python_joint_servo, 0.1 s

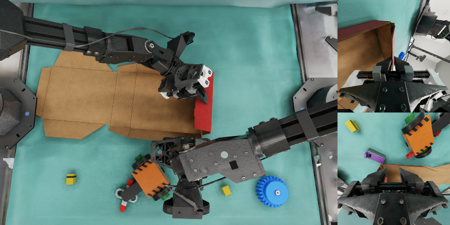R joints 18 24 -2 -9 72 -67, -105 -42 102, 16 -2 -99, 4 100 -1, 41. L joints 14 29 11 -85 32 6, 28 -98 78, -37 -72 -59, -3 -62 78, 3. Camera -140 10 680, 21 -2 -98, -1 -100 2
right.servo_j([0.313, 0.410, -0.031, -0.149, 1.264, -1.167])
right.gripper.move(0.041)
left.servo_j([0.241, 0.514, 0.197, -1.482, 0.567, 0.112])
left.gripper.move(0.003)

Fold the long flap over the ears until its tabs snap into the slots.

right.servo_j([0.304, 0.421, -0.049, -0.156, 1.259, -1.173])
right.gripper.move(0.040)
left.servo_j([0.248, 0.529, 0.194, -1.476, 0.568, 0.106])
left.gripper.move(0.000)
